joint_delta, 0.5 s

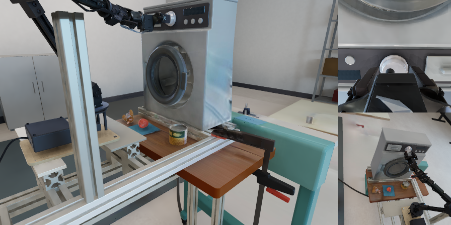R joints 23 -30 39 -112 22 -67, 314 72 412, 100 3 -1, -3 100 -1, 45. Camera -194 -570 344, 61 73 -32, 77 -64 0

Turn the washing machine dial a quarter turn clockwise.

R479541466453487550482
